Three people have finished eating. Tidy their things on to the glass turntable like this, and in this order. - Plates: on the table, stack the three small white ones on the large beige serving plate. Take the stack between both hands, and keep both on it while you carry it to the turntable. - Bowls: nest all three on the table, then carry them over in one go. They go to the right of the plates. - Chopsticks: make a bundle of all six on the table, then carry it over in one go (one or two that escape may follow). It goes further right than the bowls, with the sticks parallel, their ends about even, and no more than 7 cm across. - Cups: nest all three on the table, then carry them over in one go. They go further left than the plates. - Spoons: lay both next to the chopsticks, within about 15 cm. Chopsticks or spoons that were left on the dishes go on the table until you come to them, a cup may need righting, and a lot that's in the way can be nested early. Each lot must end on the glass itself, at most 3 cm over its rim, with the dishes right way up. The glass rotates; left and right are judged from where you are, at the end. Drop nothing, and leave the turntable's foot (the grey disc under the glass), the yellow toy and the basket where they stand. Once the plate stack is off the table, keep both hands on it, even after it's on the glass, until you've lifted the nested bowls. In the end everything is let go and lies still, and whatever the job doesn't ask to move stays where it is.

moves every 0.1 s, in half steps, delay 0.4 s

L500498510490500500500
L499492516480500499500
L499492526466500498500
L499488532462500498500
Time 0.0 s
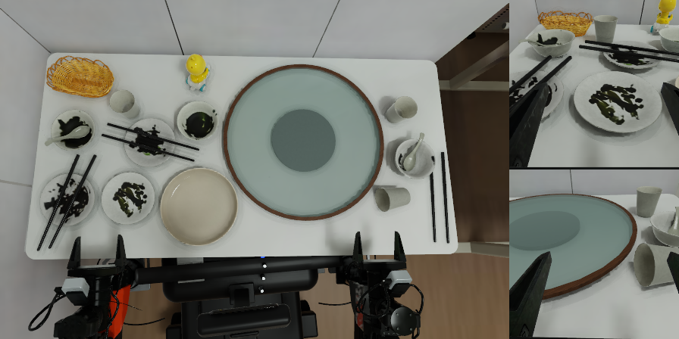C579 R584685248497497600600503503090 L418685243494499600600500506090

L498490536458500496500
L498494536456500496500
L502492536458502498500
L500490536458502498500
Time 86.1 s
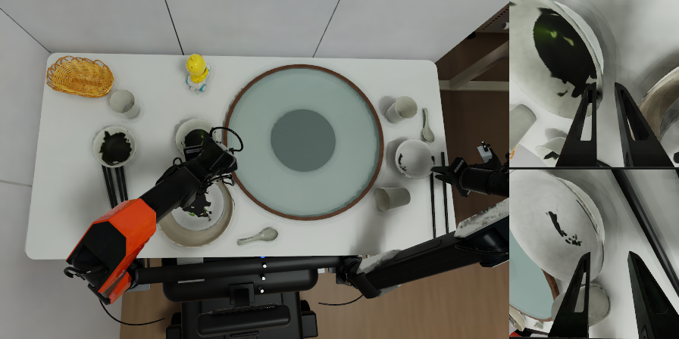C579 R634703289462588530568548444027 L470705295489588546518547414015

R494510506 L502480494
R494506504500498498472 L502486498
R496502502500498500472 L502492500
R498498500500498500486 L500494502
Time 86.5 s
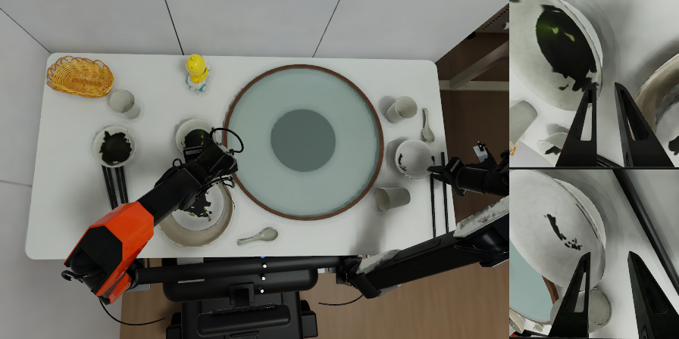C579 R633705290462588530568548444027 L470702294489588546518547414015

R500498500500500500495 L500496502
R500498500500500498495 L500496502
R500500500500498498495 L500496500
L500496500
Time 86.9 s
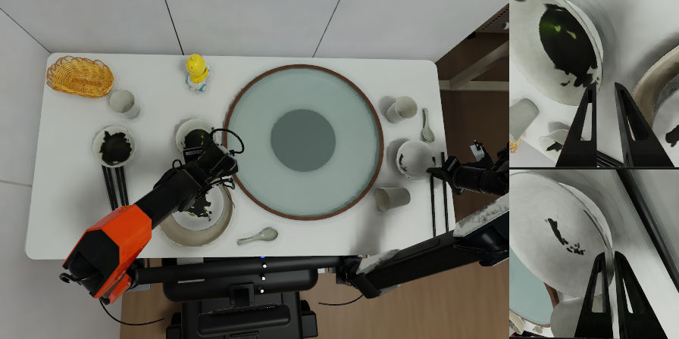C579 R633706290462587530568549445006 L470701293489588546518548414015

hold
hold
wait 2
R496472502 L472490497500500500511
R492444502 L444480493500500500511
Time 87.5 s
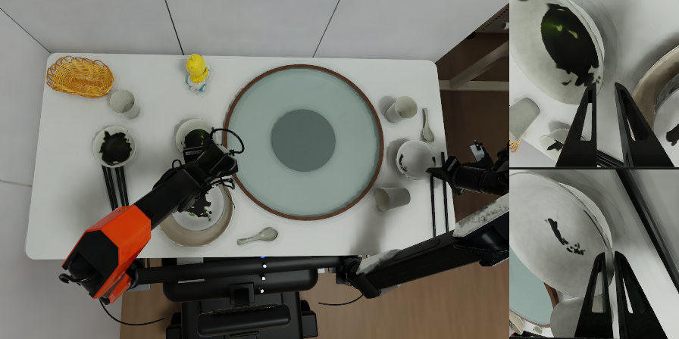C579 R633706290462587530568549445006 L470701293489588547518548414015

R496452504 L454482496500500500506
R472468507 L452492494
R442476507502502502495 L442504489
R424472509 L426506489
R452480504 L452500494
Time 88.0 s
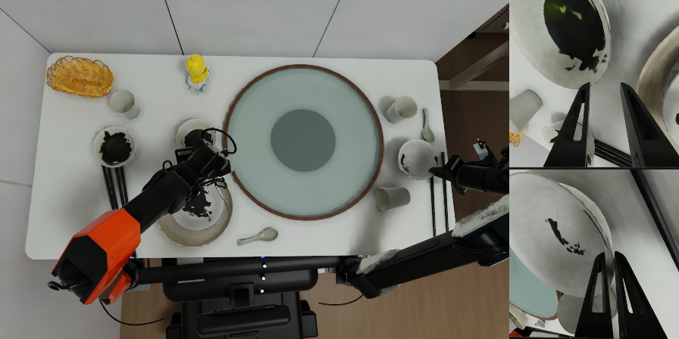C579 R632701290463588529569547445006 L465698293489587547518548414024

R454488504504498502495 L454500492
R440492505 L444504491
R422488506 L428504489
R446488506 L452500492
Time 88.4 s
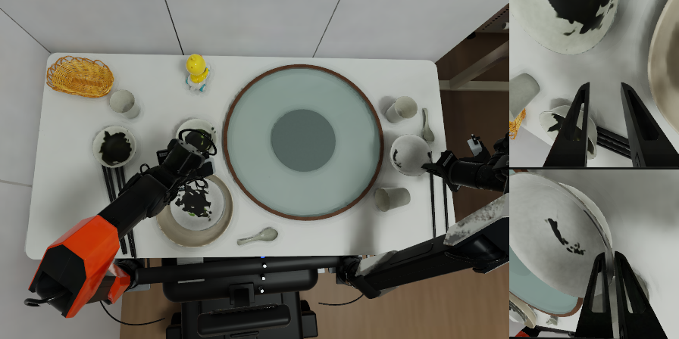C579 R622696291462588530568548445006 L454698291489588547517548414025

R448490506 L452500492
R438492507502500502495 L444502491
R422490506504496502495 L428502489
R446492504 L452500492
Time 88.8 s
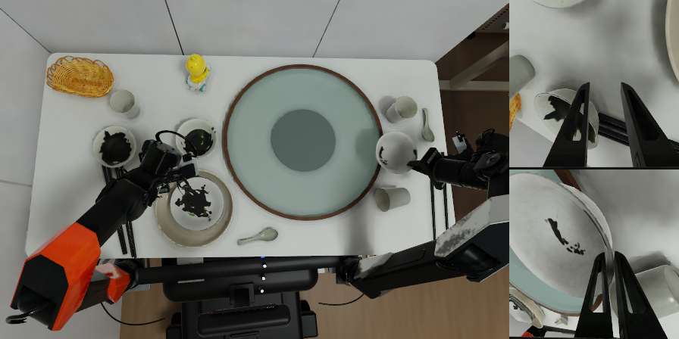C579 R611694292462587530568549445006 L444698290489588547517548414025

R448492504 L452498492
R438492507 L444500489
R422490506504496502495 L429500487
R448492504 L452500490
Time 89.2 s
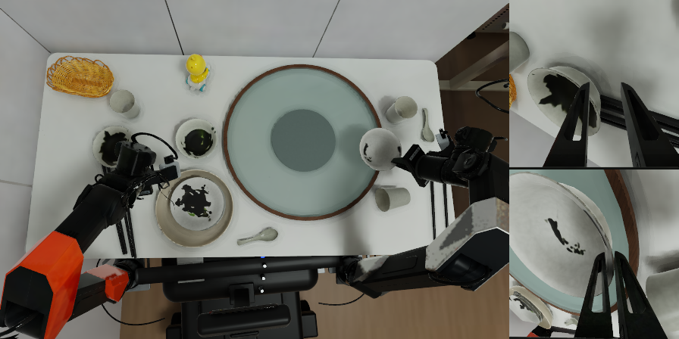C579 R599693294461587531567550445006 L434698288489588546517548414025

R448494504 L460506496
R438494507 L460514500
R422490506504496502495 L450518500
R448490506 L466514500
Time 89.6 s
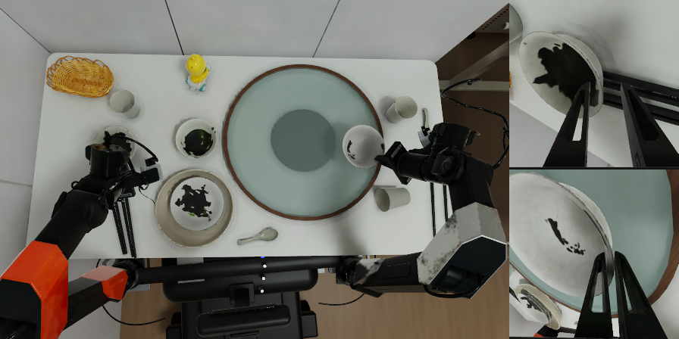C579 R587692295460586531567551446006 L423698287489588546517548414025

R448492506 L484508499
R438492507 L498506500
R422490506506496502495 L500506498
R448492506506496502495 L500504498
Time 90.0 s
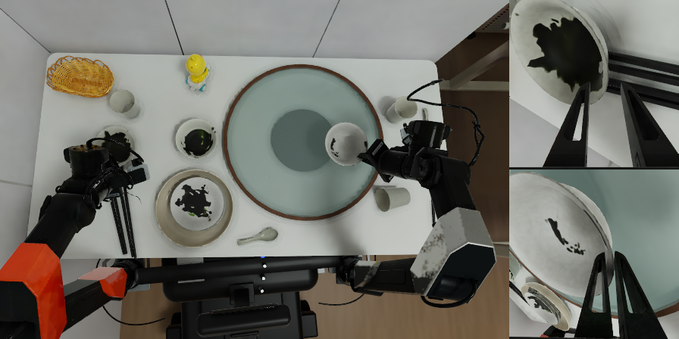C579 R576691296460586532566551446006 L416699287489588547517548414025

R448492506 L500504498
R438490507
R420490508
R446492510
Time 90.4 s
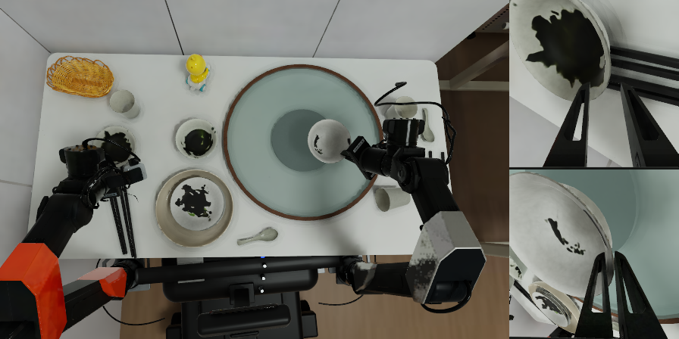C579 R564690297459585533566552446006 L415700287489588547518548414025

R446492510504496502495
R437490511
R421488512506498504495
R446490510506498502495
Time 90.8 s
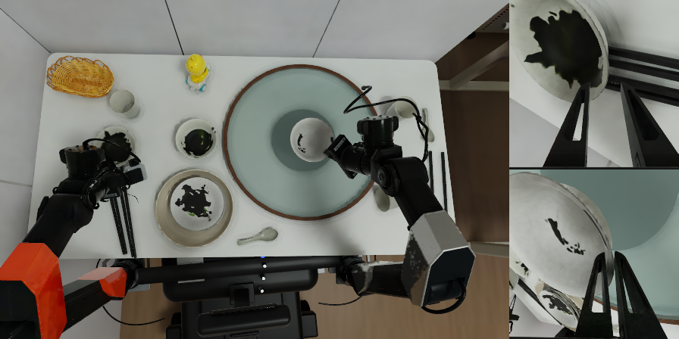C579 R552689297459585532566552446006 L415700287489588547517548414025

R446492508
R435490511
R419488510504496504495
R444492507
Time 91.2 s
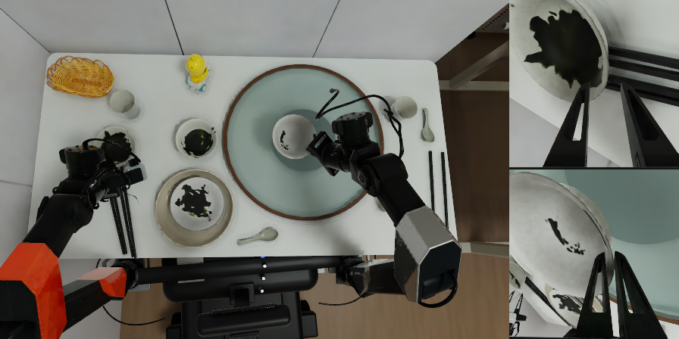C579 R541688299458585533566553447006 L415700287489588547517548414025

R446494508
R435490511
R419488510
R444492507
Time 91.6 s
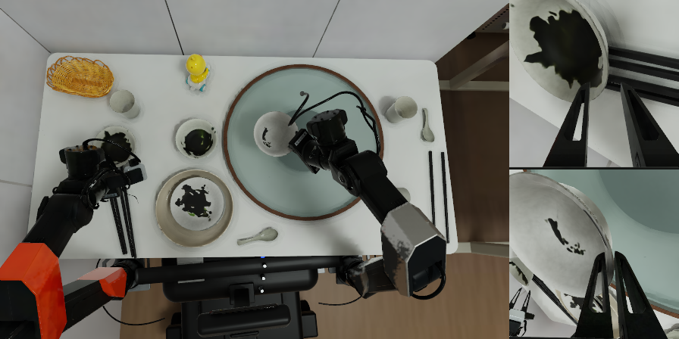C579 R529687299457584534565555448006 L415700287489588547517548414025

R446492508504500502495
R438490509
R420490508
R444494505502496504495
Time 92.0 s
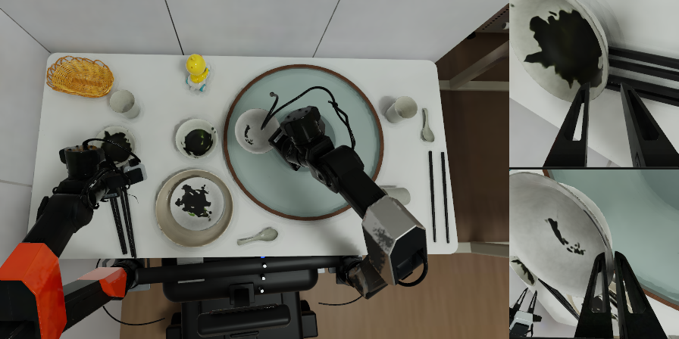C579 R517686301457584534565555448006 L415700287489588547517548414025

R446494510
R439492511
R429490511
R442494505
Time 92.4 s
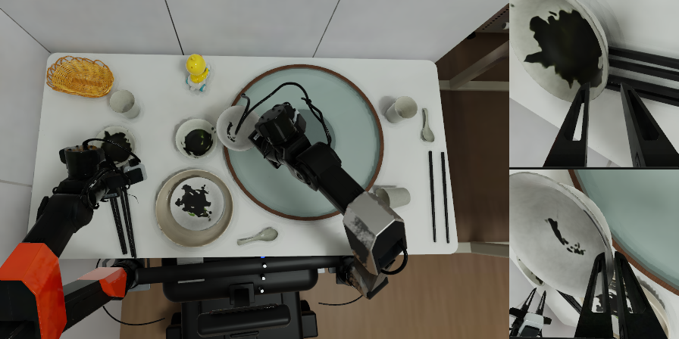C579 R504686302456583535565556449006 L415700287489588547517548414025

R456498508504500504495
R464500508
R470502507
R474500505
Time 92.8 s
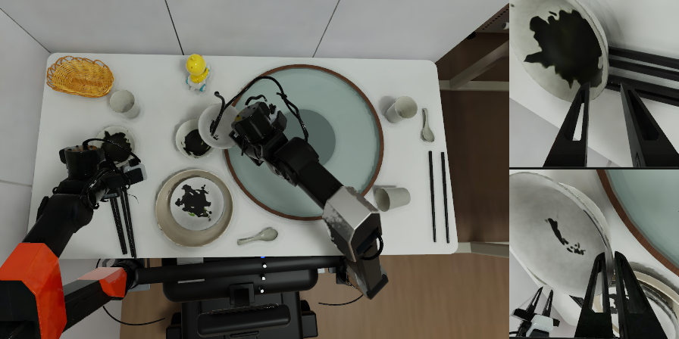C579 R494685303456583534565556448006 L415700287489588547517548414025

R480498505
R482498503
R484498503
R484498503
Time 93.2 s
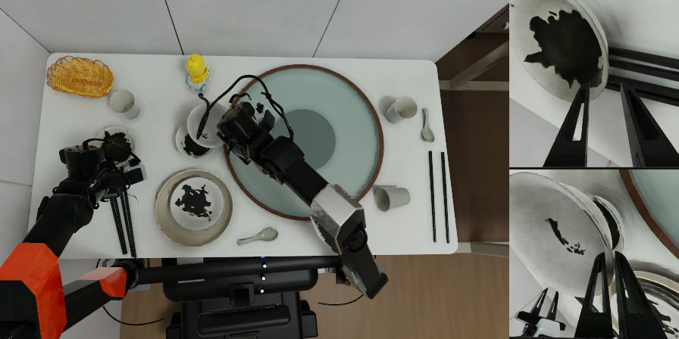C579 R488686304455582535564557449006 L415700287489588547517548414025

R484498505
R488498503
R494496504
R498494504
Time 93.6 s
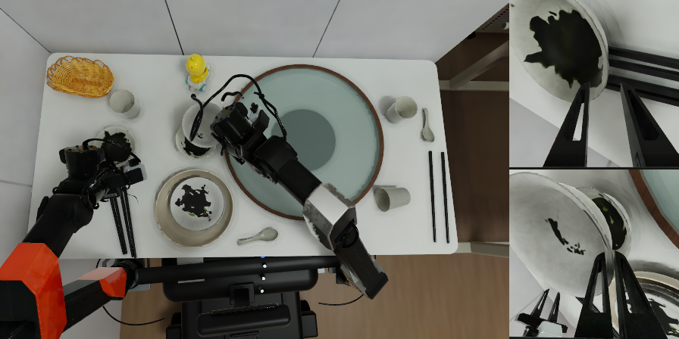C579 R485687304455582535564557449006 L415700287489588547517548414025

R498494504
R498494504
R498494502
R500496502
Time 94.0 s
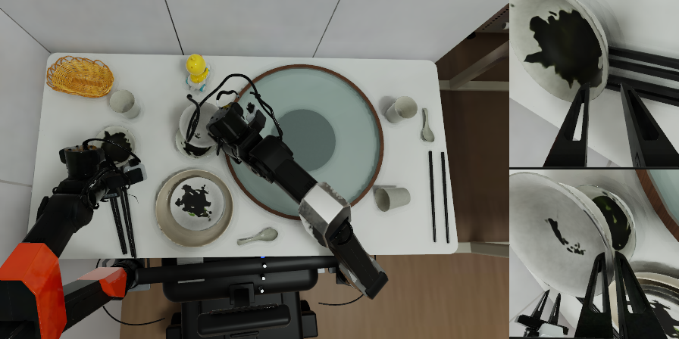C579 R483687304455582535564557449006 L415700287489588547517548414025

hold
hold
hold
hold
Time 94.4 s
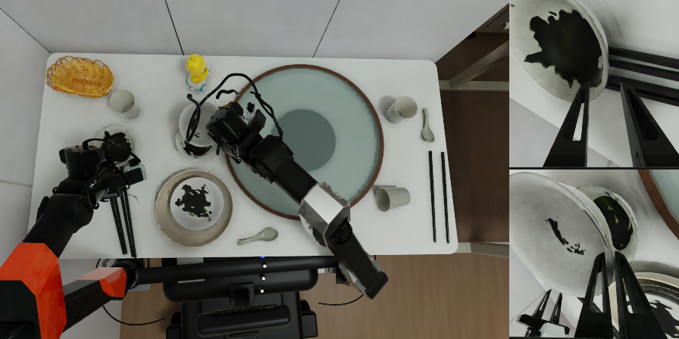C579 R483687305455582536564558449006 L415700287489588547517548414025

hold
hold
hold
hold
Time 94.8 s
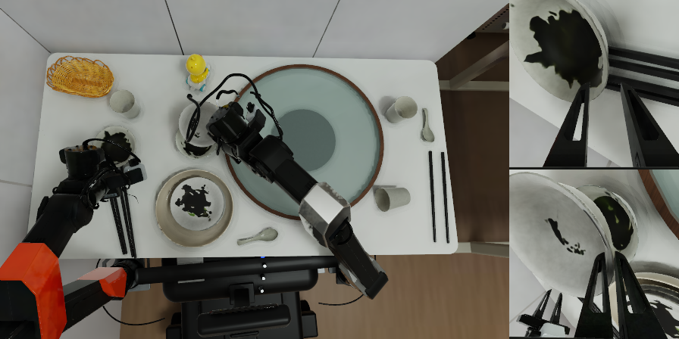C579 R483687305455582536564558449006 L415700287489588547517548414025

R485518487
R475530479
R477532475
R485532483
R488528489
R492526492
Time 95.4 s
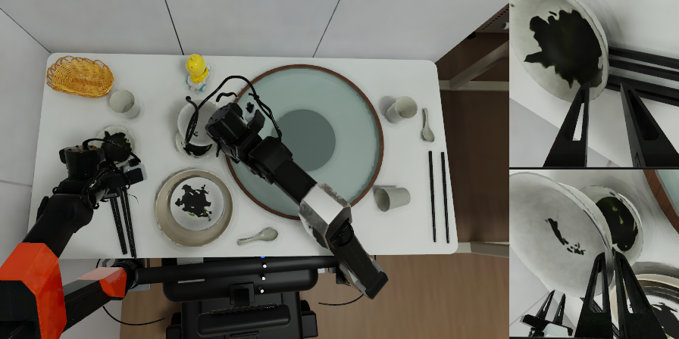C579 R482688304454581537563559449006 L415700287489588547517548414025

R494524492
R494518494
R498514496
R500514498
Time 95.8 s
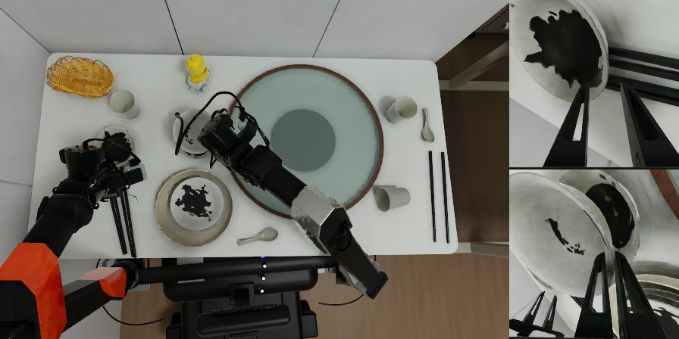C579 R478694301454581536563559449006 L415700287489588547517548414025

R500514498
R498516498
R498510498
R500504498
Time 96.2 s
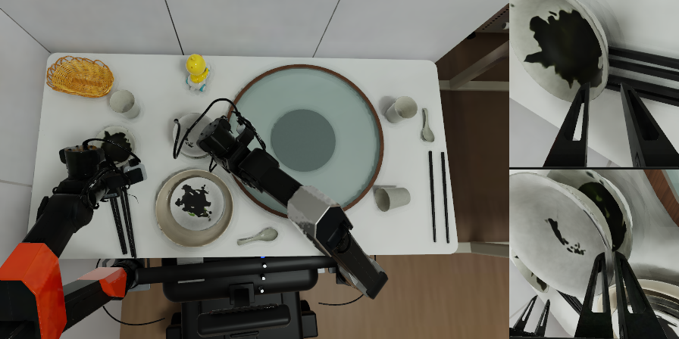C579 R478697300454581536564558449006 L415700287489588547517548414025

hold
hold
hold
R500500500502500500514
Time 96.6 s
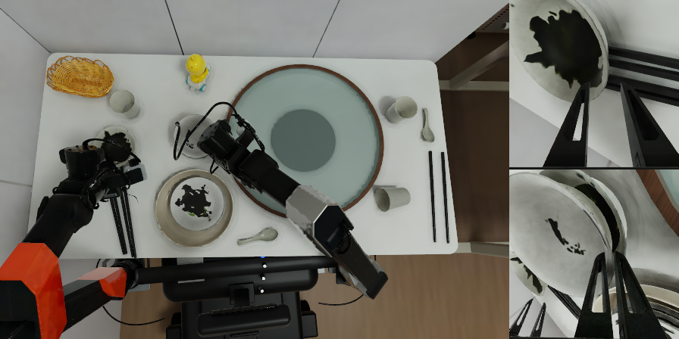C579 R478700300455582536564558449006 L415700287489588547517548414025

R500500500500500500510
R500500498500500500506
R500508498
R502508498
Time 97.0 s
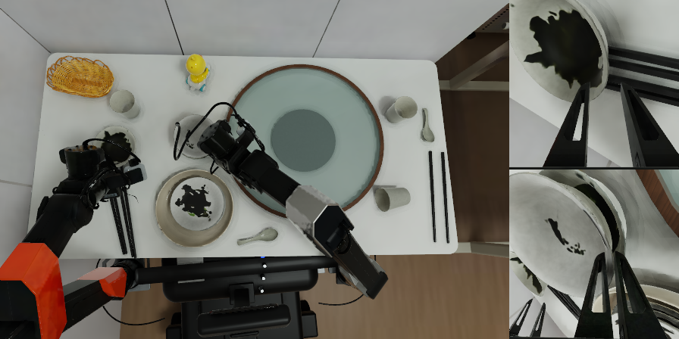C579 R478700300454581536564558449007 L415700287489588547517548414025

R502506498
R506496494 L502512504
R510486492 L502522506
R510480492 L504526502
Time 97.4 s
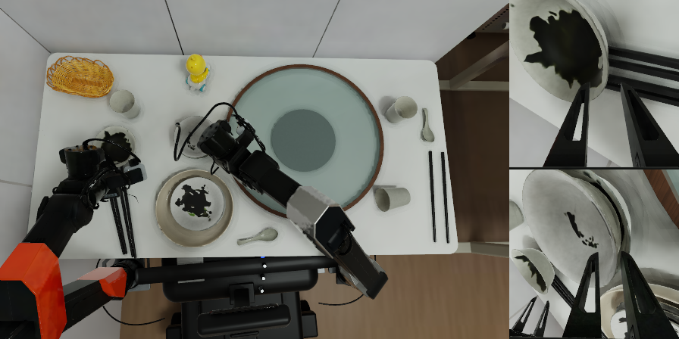C579 R477698300454580537563559450015 L415700287489588547517548414025

R508484494 L502520500
R508490494 L502514502
R508492494 L500512504
R508488492 L500514506
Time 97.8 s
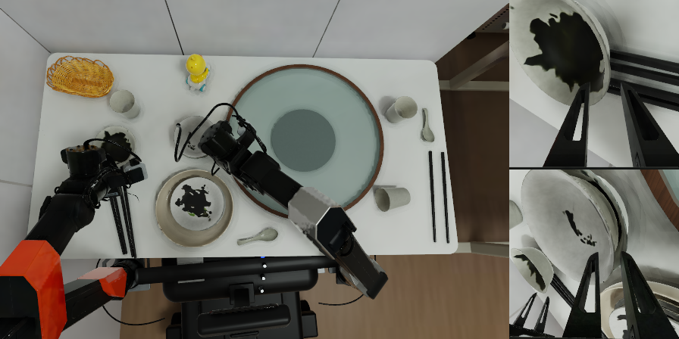C579 R478697300454580537563559450015 L415702287489587548517549415025

R508486494 L500514506
R508486492 L500516506
R506492496 L500512502500500500475
R504496498 L500506500498498500475
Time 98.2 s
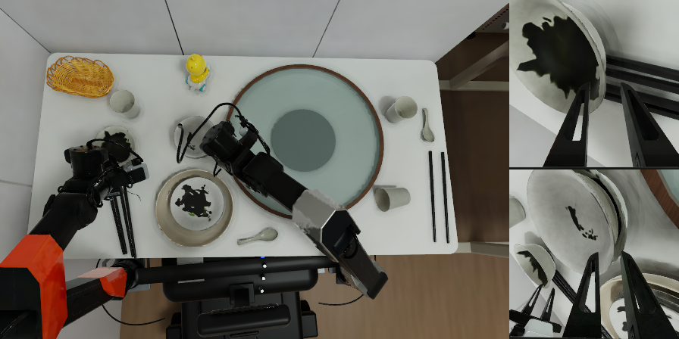C579 R479695299454580537563559450015 L415704288489587548517549414025

L500502498498498500488
L500502500500500500495
L500504498498500500495
L500500500500500500495
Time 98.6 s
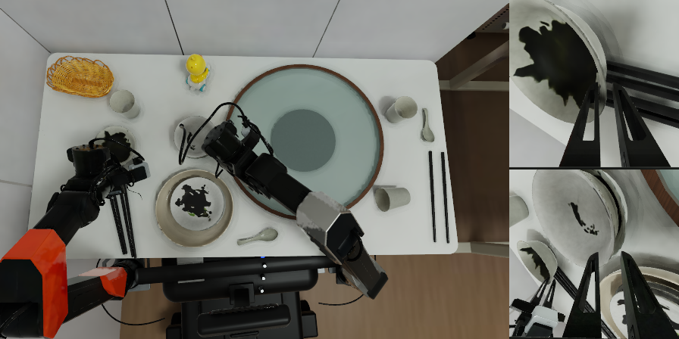C579 R480693298453580537563560450015 L415706289489587548517549415009

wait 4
R520482509500506500500 L502474502
R541464520500512500500 L504446502
R557456531502514500500 L526436509
R562460535502516502500 L549434520508500498495
R561470533500514502500 L557444521506502500495
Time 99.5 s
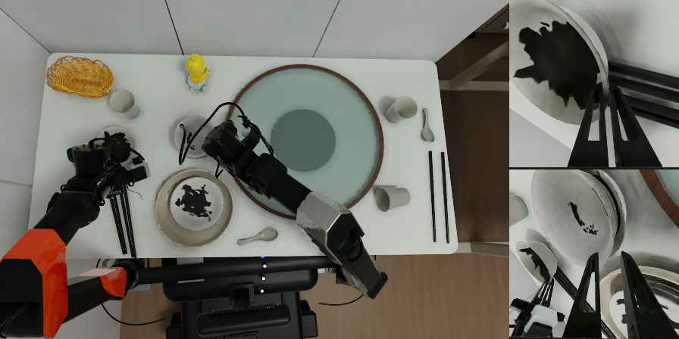C579 R481693298454581537563559449015 L415706289489588547517548414005

R561476531500514500500 L561454521
R563478531500514500500 L569464521
R563478531500514500500 L573470521
R555486528500514500500 L573472521
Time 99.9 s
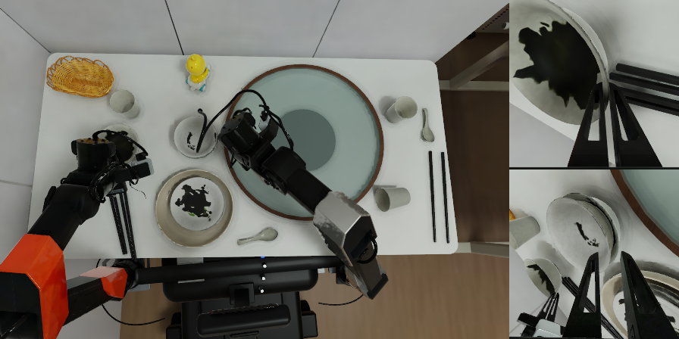C579 R491686302457581541558559444015 L420697289489589544519545413005

R547498524500512500500 L575472521
R543504520500510500500 L575472521
R525502513 L575474521
R510498506 L575474521
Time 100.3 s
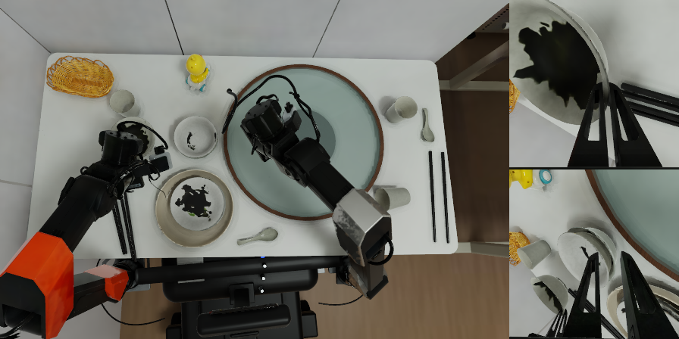C579 R503681308462581545552559438015 L433691292489588545519547414005

L575476521
L575476521
L571480521
L561484519
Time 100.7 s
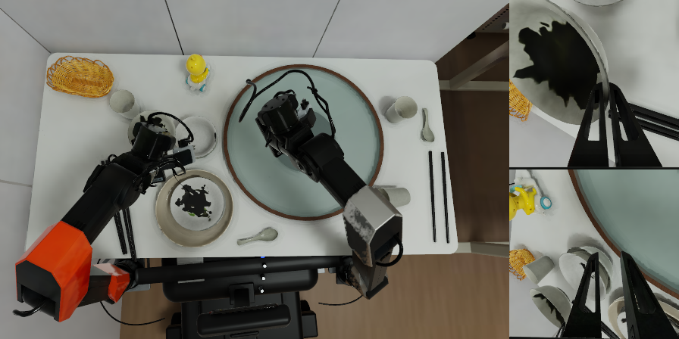C579 R511682311465581547549558435015 L447686295489588546518547414005

L549488514
L540494512
L534498512
L526500509
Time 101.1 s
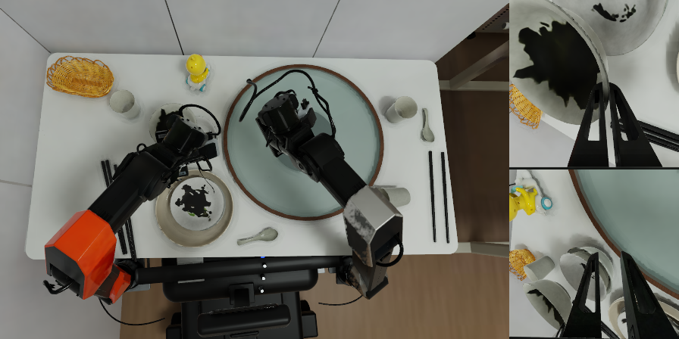C579 R511682312465581547549558435015 L460682298489588546518547414005

L520500507
L518500505
L518498505
L518498505
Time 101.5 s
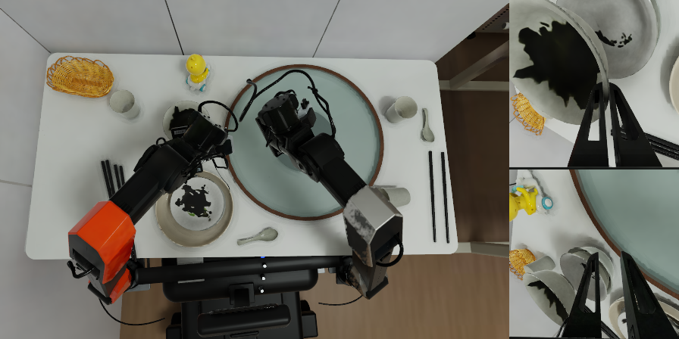C579 R511682312465581547549559435015 L467683300488589545517546413005

L516496505
L512496505
L506496504
L502494502
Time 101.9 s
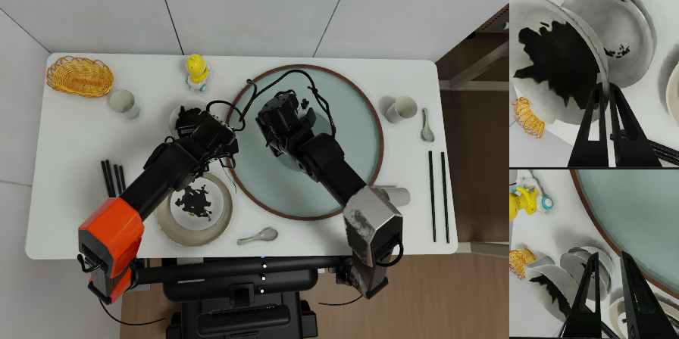C579 R511682312465581547549559435015 L471684301488589545517546413005

L502492502
L502494502
L502494502
L500494502
